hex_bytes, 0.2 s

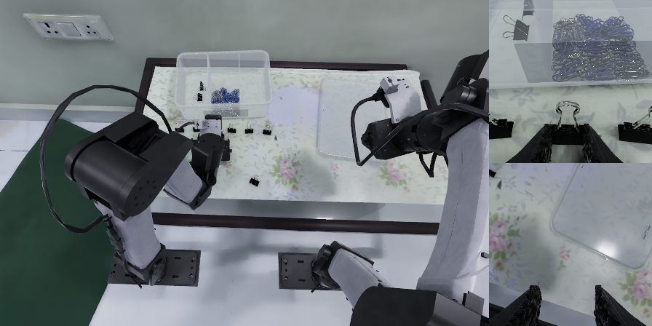R 265 459 243, -11 91 41, 96 -1 27, 38. L -87 647 361, 3 44 90, 100 0 -3, 24. Camera 662, 0 93 38, 100 0 0

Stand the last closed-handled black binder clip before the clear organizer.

80080080080080080099A80C8068017FC80F805D13
